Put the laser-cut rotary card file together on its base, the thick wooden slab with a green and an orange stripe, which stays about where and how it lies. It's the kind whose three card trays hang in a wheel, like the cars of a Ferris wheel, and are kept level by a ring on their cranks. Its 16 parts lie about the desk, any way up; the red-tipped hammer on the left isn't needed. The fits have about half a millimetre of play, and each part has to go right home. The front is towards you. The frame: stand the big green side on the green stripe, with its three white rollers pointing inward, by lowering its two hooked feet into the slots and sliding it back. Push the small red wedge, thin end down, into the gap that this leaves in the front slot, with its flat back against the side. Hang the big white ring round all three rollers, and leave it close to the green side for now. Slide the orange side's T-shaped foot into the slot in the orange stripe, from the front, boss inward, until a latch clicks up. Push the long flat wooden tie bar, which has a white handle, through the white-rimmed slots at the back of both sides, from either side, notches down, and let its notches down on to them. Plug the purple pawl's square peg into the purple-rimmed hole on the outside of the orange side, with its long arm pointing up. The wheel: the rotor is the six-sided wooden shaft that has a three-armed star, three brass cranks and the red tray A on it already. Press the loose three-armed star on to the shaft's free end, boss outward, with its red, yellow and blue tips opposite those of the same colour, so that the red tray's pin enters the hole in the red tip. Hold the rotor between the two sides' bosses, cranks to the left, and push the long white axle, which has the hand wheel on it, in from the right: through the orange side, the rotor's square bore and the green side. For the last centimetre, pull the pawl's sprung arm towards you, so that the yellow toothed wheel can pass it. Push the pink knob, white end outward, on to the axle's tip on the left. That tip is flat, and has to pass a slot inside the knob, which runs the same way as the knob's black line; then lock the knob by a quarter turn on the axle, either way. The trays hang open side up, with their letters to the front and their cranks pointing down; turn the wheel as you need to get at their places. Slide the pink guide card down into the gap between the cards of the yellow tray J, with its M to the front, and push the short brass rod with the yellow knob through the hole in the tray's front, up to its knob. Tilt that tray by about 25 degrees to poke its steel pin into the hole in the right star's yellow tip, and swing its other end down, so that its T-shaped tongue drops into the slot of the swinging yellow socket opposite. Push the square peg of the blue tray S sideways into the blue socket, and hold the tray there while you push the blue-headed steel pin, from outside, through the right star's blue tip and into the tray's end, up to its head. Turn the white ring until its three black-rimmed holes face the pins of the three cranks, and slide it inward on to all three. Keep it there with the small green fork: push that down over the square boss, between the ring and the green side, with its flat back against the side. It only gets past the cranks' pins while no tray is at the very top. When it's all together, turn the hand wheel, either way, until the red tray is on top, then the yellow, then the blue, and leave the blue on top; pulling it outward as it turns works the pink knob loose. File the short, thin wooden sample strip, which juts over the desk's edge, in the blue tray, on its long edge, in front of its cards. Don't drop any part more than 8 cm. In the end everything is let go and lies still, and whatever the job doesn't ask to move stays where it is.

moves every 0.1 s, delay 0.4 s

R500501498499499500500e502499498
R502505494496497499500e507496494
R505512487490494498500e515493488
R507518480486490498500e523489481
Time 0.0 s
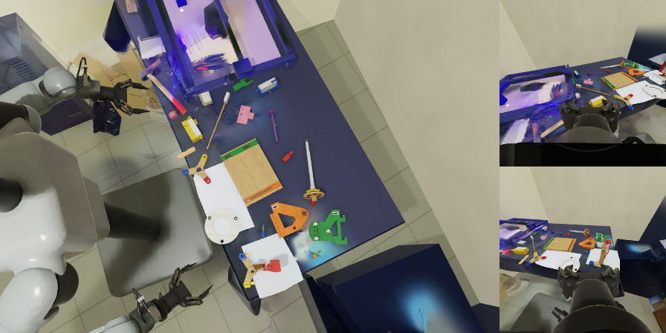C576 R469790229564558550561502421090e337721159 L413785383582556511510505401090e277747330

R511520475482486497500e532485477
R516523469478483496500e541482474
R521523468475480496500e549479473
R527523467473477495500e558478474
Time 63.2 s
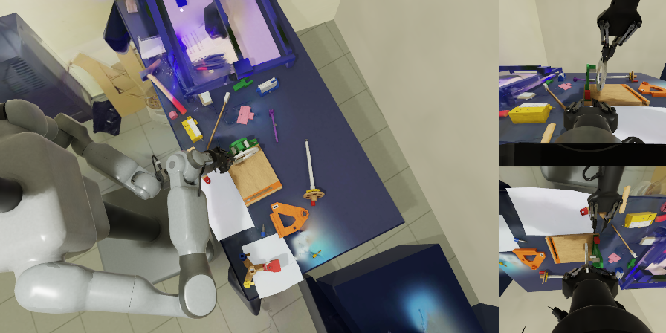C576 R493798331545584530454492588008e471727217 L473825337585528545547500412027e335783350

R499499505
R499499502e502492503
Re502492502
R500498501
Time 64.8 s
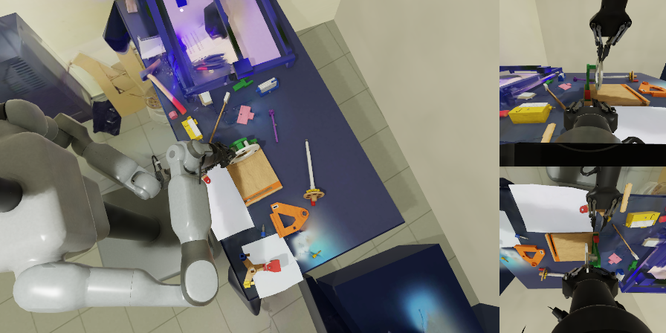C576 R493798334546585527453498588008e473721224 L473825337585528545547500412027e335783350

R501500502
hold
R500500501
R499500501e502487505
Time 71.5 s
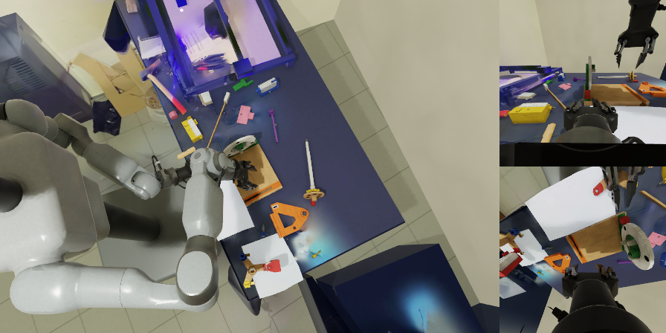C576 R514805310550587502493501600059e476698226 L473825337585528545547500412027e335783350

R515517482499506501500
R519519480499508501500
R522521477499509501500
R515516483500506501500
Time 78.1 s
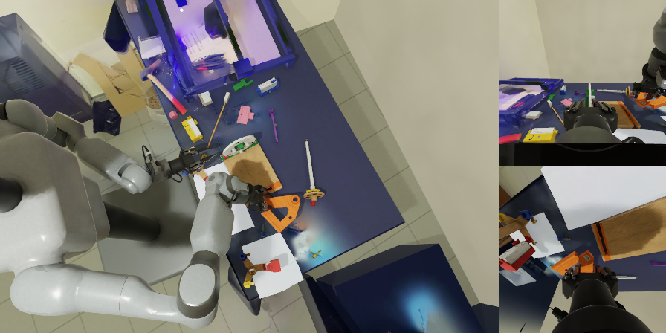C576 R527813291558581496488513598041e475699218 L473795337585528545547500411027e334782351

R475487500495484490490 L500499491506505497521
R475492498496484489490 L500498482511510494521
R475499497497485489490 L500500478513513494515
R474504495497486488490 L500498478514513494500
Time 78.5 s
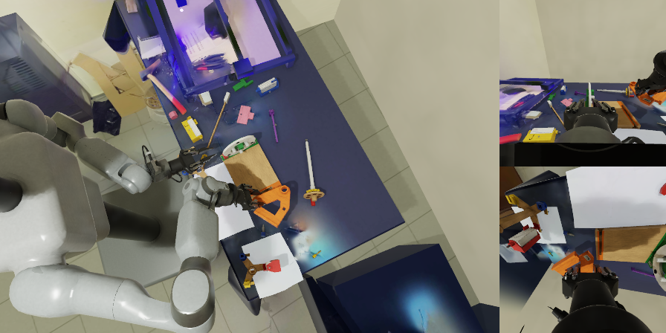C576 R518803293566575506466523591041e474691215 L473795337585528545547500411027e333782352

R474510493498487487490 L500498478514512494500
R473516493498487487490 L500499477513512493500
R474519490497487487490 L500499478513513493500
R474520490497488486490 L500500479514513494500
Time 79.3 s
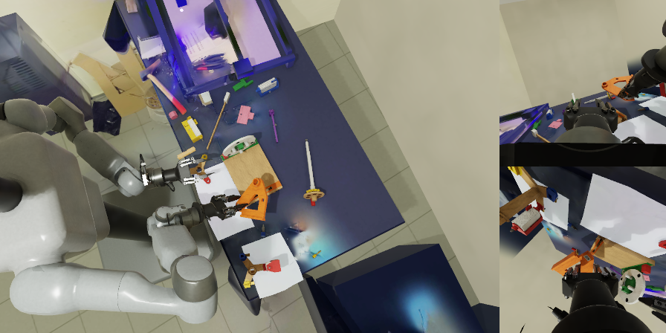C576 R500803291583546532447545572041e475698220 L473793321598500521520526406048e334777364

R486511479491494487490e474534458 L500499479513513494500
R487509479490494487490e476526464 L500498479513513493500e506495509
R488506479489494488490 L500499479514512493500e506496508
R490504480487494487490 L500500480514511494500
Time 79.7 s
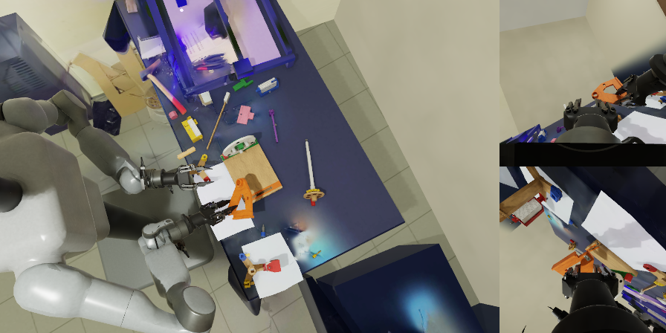C576 R490807289584529547447564556041e468724200 L473792310599487500506545411048e337774370

R491500483487494487490e485507478 L500499480514512493500
R492500482487495488490e485505477 L499498479514513493500
R493499482488496489490 L500500481513511494500
R495499485490497490490 L500499485510509495500
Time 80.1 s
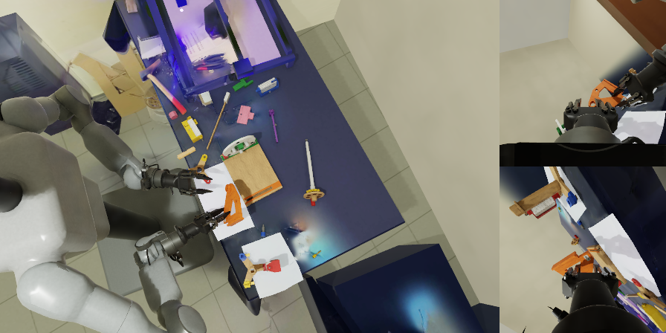C576 R485809283583521551455579541041e461731189 L472791302596480482497559420048e340772374

R496499489491497492490 L500499487508508496500
R498500493495499496490e492501489 L500500494505505498500
R499498495496499496490e492501489 L500500495504504498500
R498498494496499496490 L499500493505504498500
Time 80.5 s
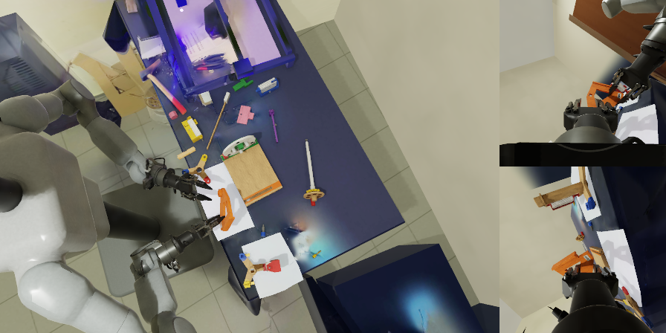C576 R480808277582515555468592522041e456733182 L472790293589476461491574434048e345770378

R498499494496499496490 L500500493505504498500
R498499495496499496490 L499500494504503498500
R498498495496498496490 L499500495504504498500
R498499495496498496490 L499500494504504498500
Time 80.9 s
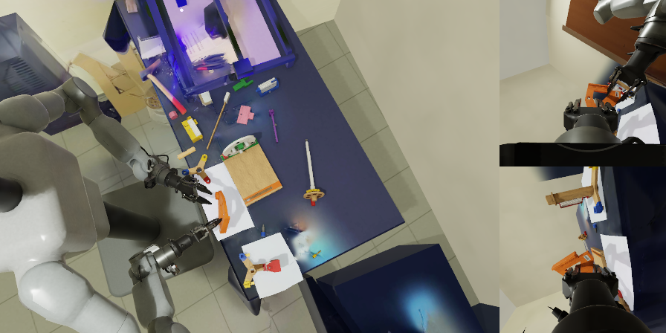C576 R479807275582514556474595514041e454733179 L472790290585476454490579440048e348769380

R500499495497499497490 L500499496504503498500e501500501
R501498498 L500500497502502499500
R502498498
R502498499
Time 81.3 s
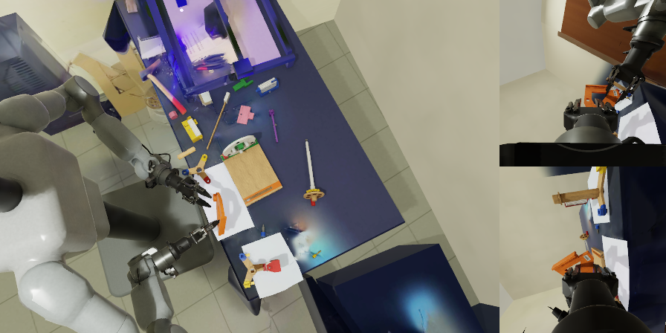C576 R478807274581514557478597509041e454732178 L472790288583476449489582444048e349769380

R502498500
R502498500
R501498500
hold
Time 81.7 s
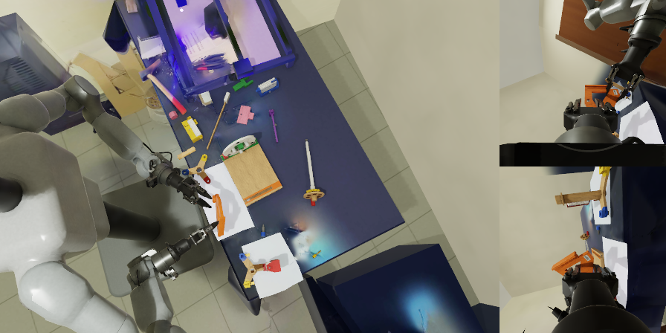C576 R477807273581513557479598507041e454732178 L472790287582476447489583446048e350769380

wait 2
L507499495
L513497491501500500500
L513495492
L511496495
L510498495
L509498496
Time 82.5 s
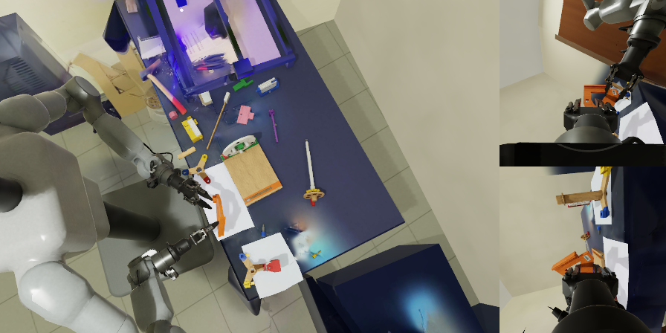C576 R478807273581513557479598507041e454731178 L474789284581477447489584446048e351769379

L507498498
L506499499
L506499498
L506499498501499501500
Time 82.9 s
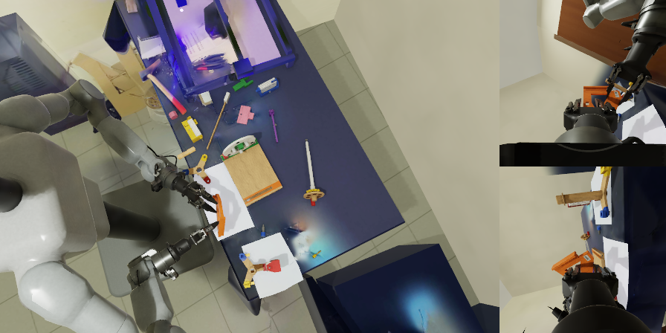C576 R478807273581513557480598507041e454731178 L477788282581477447489584447048e354771377

L506498498
L505496498
L503497499500500499460
L502499500500500500460
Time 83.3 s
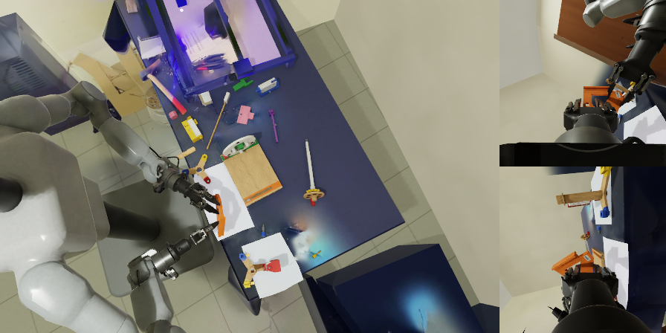C576 R478807273581513557480598507041e454731178 L479788281581477447489584447048e355771376

L501500501500500500464
L500501500500500500474
L500501500500500500474
L500501500500500500474
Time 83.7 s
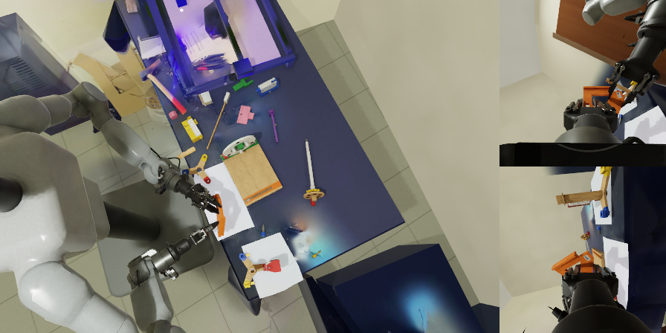C576 R478807273581513557479598507041e454731178 L481787281582478447489584447032e356772376

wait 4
R500500500500500500514
R500500500500500500514
R500500500500500500513
hold
L500498500
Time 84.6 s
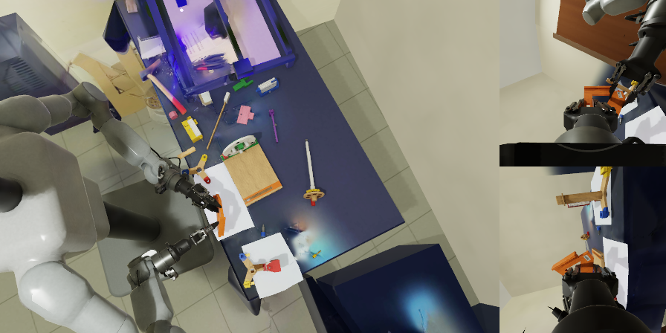C576 R478807273581513557479598506041e454731178 L481787281582477447489584447028e357772376

L500498500
hold
R492500494
R486499489
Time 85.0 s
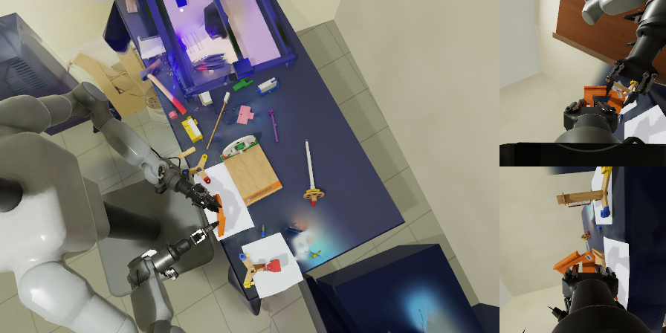C576 R478807273581513557480598507053e453731177 L481788281582478447489584448028e357772376

R484499487
R491500491
R492500493
R492498494
R491500493
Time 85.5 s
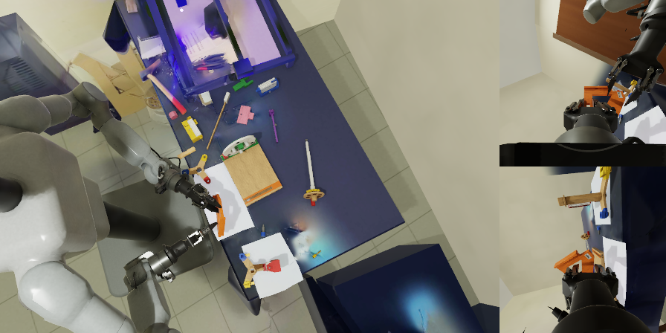C576 R474806271581513558480598507054e452732175 L481788280582478447489584447028e357772376

R493500494
R494500494
R495499495
R495499495
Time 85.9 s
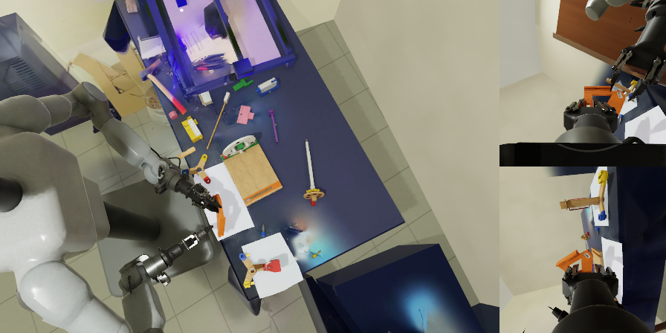C576 R471806268581513558479598507054e449732172 L481787281582478447489584447028e357772376

R495499495
R496499497
R498499498
hold
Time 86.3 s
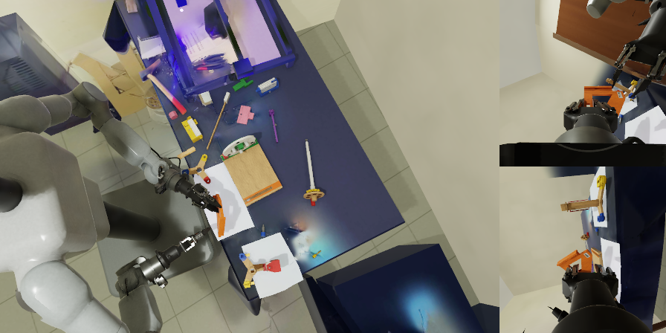C576 R469806266581514557479598507054e447732170 L481787281582478447489584447028e357772376

hold
hold
hold
R505485498500500500500
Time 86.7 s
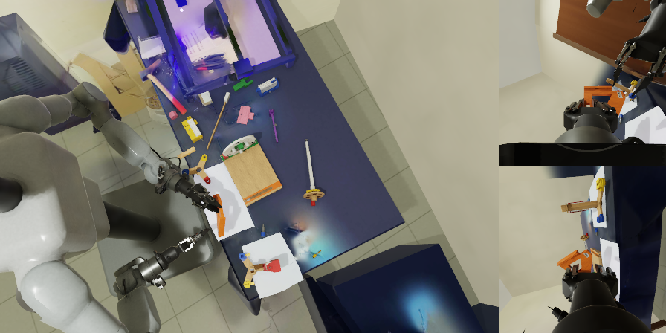C576 R468805266581514557478597506054e447731169 L481787281582478447489584447028e357772376

R509471497
R513464496
R515464495
R517464494
R517464494
R523468493 L500500500504502497490
R528472492 L500501500509504495490
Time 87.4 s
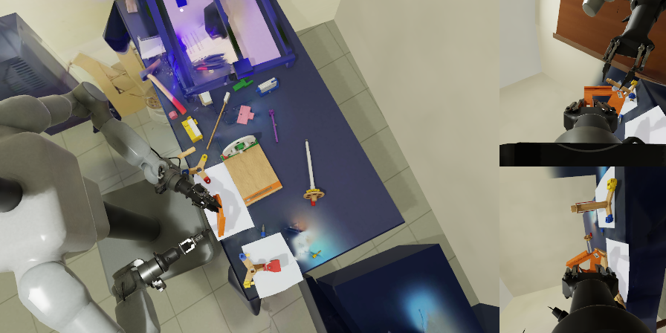C576 R471795265581515557478597506054e448721167 L481787281582478447489584447028e357772376

R531473491 L500503501511505494490
R534479490e501462502 L499503500510505494490
R537485488e504466506 L499504500510505494490
R537489488 L499504500510505494490
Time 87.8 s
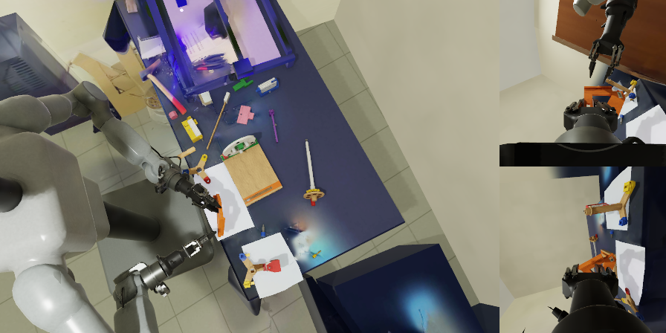C576 R479783262580516557477597506054e449704164 L481787281579478443491588453028e358771377

R537491488 L500503501511504494490
R538493487 L500503500511504494490
R538495487e510478515 L500503500510505494490
R524496492e511485516 L499504500512506493490
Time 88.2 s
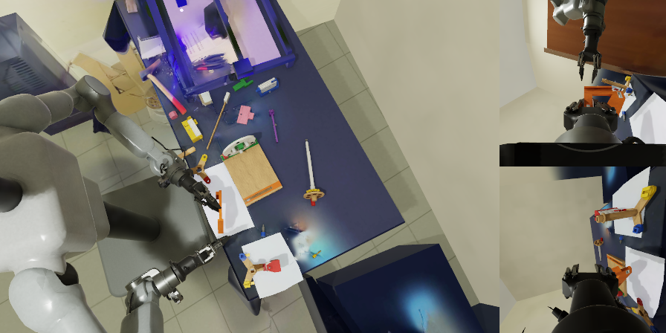C576 R491777257581515557477597507054e449691164 L481788281573479435496594466028e361767381

R508498499 L499505501515507491490
L500504501516507491490
L500504501516507491490e508491507
L499503501515507491490e507491507
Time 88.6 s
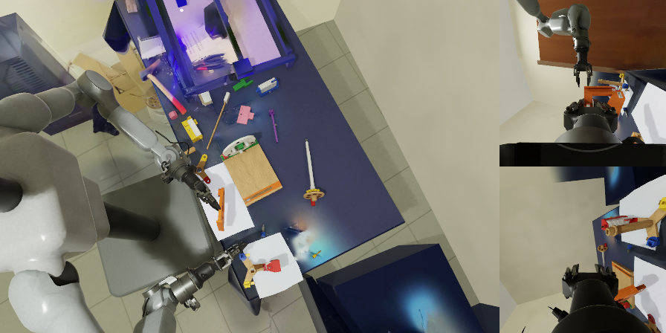C576 R503776253581514557478597507054e449684166 L480788280567483428503598480028e364765384

L501503502515506490490
L501503502515507490490
Re504499505 L500504501515507491490
Re504499505 L500505502516507491490
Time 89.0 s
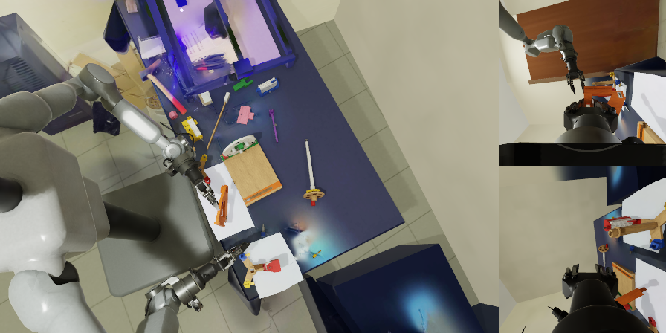C576 R504775253581514557478597506054e451683168 L480790280556493417517599503028e368759388

L499504501516507491490
L499503500515507491490
L499504500515508491490
L499505500515508491490
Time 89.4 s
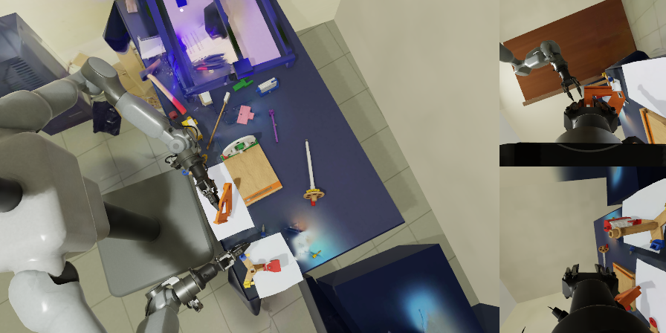C576 R504775253581514557479597506054e451682169 L480791281549503413530593520028e372755390

L500506501515507490490e508491503
L499507500515507490490e508492502
L499507500515507491490
L500506499515507491490
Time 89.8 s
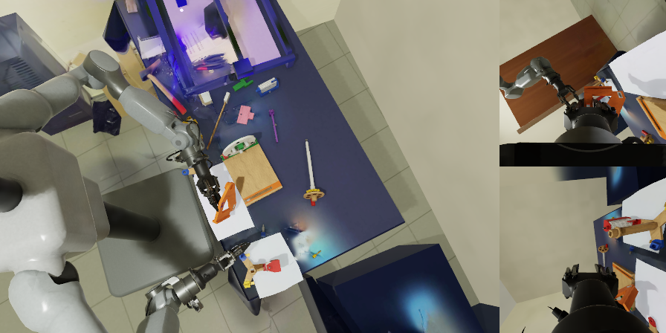C576 R504775253581514557478597506054e452682169 L480793281540518410545582536028e376750393

L499508498515507491490
L498510498515508491490
L498512498515508490490
L499515499515508490490
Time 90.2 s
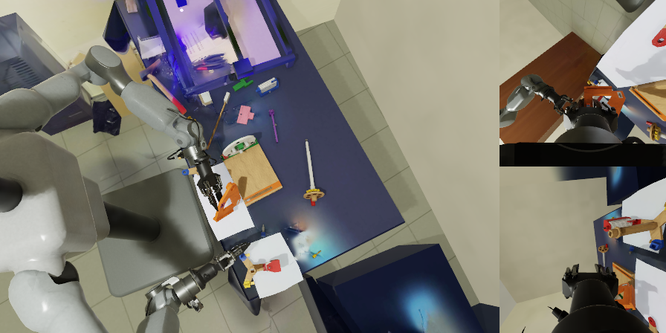C576 R504775253581514557478597506054e452682169 L480796282535533412559565548028e380746395

L498516498515508491490
L499520499515507491490
L499522498515507491490
L498525498514507492490
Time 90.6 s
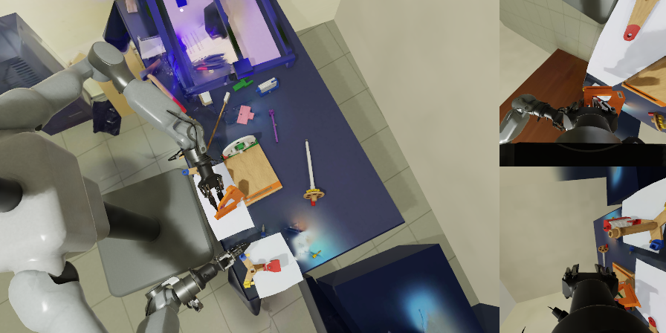C576 R504775253581514557478597506054e452682169 L479802282531549419574541553028e385741395

L498523498511506493490
L499521499509505495490e505505494
L499513500505503497490
L500509498504502498490
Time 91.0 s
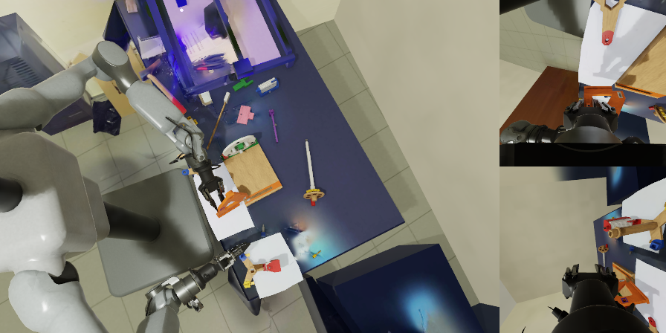C576 R504775253581514557478597506054e452682169 L479809283531560427582522553028e389739394

L500511499505502497490
L499511498504502497490
L499509499503502498490
L499508500503502498490
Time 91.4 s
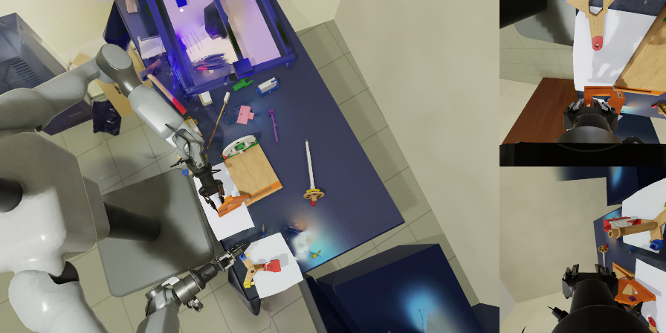C576 R504775253581514557478597506054e452682169 L479816283531567432586510549028e392740392

L500507499503502498490
L500507499503501498490
L500506499503501498490
L499506499503502499490
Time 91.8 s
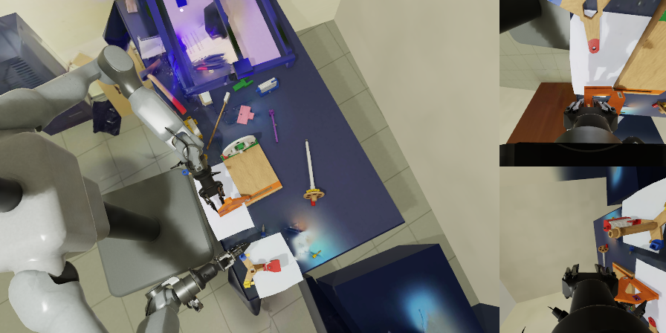C576 R504775253581514557478597506054e452682169 L479820283532569435588504547028e393740391

L499503498
hold
hold
hold
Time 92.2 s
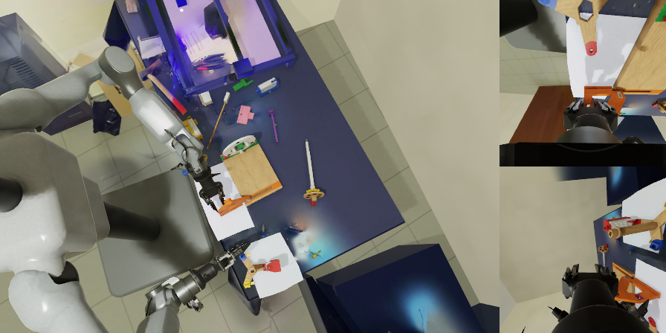C576 R504775253581514557478597506054e452682169 L479822283533571437589500546028e394740391

hold
hold
hold
hold
L503501502
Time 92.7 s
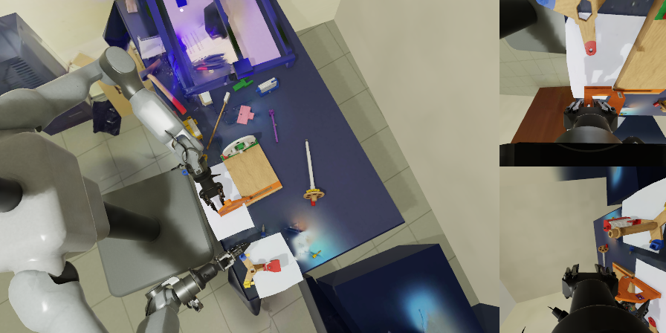C576 R504775253581514557478597506054e452682169 L479822283532571438589500546028e394740390

L506501503
L507501504
L505500502
L503499501
L503499501
L503500501
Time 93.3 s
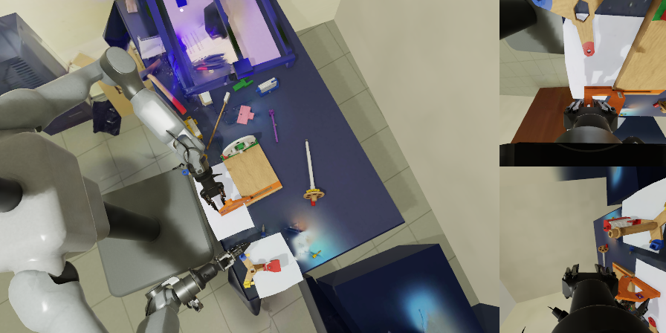C576 R504775253581514557478597506054e452682169 L480823284532571438589500545028e395740390

L502499501
L502499501
L502499501
L503499501
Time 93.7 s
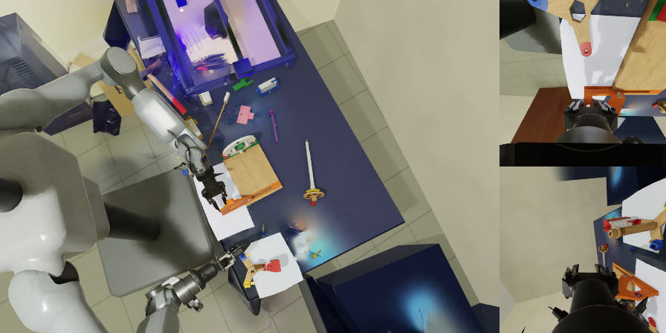C576 R504775253581514557478597506054e452682169 L481823284532571438589500545028e395740390

L503499501
L502500501
L502499501
L502499501
